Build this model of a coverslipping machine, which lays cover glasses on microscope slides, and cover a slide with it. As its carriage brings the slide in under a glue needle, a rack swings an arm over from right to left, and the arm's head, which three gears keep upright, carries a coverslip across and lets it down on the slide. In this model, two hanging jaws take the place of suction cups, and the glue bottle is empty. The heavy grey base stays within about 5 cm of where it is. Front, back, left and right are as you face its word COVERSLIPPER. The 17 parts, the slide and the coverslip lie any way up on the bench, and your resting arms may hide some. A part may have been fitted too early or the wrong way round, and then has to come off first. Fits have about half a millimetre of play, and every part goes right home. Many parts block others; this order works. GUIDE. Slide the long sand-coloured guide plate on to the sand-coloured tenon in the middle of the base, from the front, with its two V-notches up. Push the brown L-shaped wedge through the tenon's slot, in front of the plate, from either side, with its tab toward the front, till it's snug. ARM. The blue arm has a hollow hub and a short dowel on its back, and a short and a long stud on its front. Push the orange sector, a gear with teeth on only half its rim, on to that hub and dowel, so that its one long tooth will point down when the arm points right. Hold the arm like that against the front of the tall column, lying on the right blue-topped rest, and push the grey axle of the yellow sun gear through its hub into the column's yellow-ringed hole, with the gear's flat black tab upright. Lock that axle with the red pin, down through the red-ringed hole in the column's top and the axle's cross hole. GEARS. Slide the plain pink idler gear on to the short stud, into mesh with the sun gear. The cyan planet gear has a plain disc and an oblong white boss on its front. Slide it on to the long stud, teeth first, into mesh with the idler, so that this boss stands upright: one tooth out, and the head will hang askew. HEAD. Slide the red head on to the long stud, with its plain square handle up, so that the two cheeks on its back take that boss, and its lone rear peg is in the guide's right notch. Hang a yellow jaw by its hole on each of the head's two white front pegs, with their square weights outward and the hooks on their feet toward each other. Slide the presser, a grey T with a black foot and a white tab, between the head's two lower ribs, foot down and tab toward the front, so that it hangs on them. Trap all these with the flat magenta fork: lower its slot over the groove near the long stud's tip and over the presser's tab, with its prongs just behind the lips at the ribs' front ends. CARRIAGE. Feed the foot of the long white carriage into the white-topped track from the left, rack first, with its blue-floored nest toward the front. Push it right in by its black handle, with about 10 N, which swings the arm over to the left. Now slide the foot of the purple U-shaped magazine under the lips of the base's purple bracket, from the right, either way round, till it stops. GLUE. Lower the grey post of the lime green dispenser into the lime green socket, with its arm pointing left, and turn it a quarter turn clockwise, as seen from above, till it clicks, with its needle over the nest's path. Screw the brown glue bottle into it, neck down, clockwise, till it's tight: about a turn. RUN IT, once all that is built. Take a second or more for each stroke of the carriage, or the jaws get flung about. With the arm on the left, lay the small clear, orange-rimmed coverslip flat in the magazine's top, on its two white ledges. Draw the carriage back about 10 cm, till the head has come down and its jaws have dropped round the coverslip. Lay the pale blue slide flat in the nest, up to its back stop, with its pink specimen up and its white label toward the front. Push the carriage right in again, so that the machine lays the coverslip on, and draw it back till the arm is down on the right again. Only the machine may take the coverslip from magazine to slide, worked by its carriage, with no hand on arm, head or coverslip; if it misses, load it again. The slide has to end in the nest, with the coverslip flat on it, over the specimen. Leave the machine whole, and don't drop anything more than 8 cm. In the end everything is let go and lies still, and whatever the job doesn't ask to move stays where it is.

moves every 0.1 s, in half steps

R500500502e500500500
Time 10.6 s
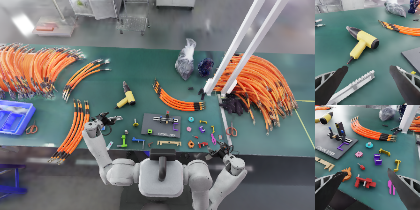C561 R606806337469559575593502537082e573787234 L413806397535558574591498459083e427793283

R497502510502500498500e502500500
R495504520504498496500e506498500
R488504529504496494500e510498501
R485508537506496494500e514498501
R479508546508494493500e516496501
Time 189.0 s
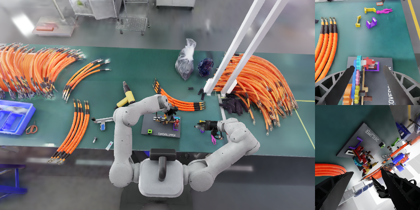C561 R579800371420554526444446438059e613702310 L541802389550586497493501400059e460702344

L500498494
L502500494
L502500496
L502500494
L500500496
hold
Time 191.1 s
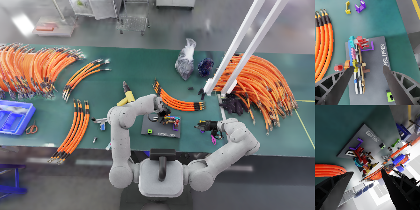C561 R579801370420555525443447437059e612702310 L523797384538592500477509403059e458688336

R504530494493482480500e485502521
R509546491490474471500e480506531
R516556495490468465500e475510540
R526564498489464459500e469516546
R534568506491460453500e465520551
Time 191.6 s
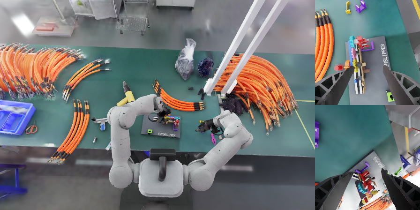C561 R585815368439579498447457427059e606704319 L523797384538592500477509403059e457688336

R539568517492458448500e460524553
R542564533496458446500e458530553
R543558547500458446500e455536551
R538552559503460450500e453540549
R529544570507462453500e453544545
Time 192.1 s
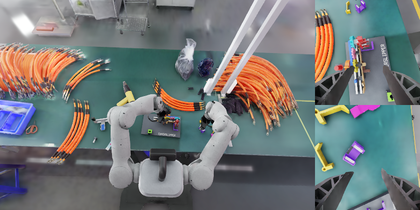C561 R598830378489598482462480410059e595712331 L523797384538592500477509403059e457688336

R521536577511464457500e456542537
R509528578511470463500e458540531
R503522572512474469500e462538527
R496518560510478475500e469532520
R493512545509486483500e477524514
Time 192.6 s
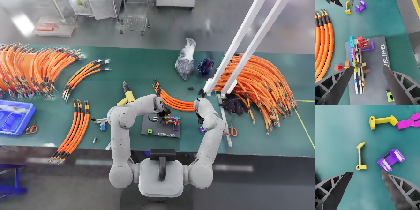C561 R601836395522597493482497402059e587721338 L523797384538592500477509403059e457688336

R490508529505492492500e486514507
R495502512e494506502
R496500502
hold
hold
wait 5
